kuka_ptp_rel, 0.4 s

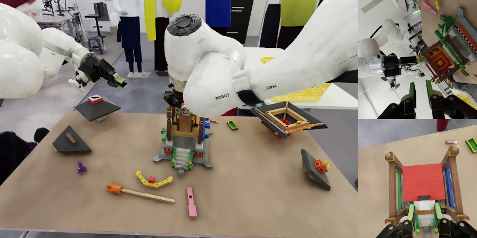R joints 33 1 13 -117 -32 132 74, 481 1 210, 47 -5 -88, -10 -99 0, 36. L joints -5 35 18 -76 -68 56 -119, 565 239 267, -50 -83 -23, 46 -3 -89, 23. Camera -101 18 577, 82 1 -57, 3 -100 2

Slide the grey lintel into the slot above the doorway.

R: PTP_REL {A1 0.02, A2 -0.08, A3 -0.05, A4 -0.10, A5 -0.10, A6 0.01, A7 0.05}
R: GRIP(49.1)
L: GRIP(23.1)
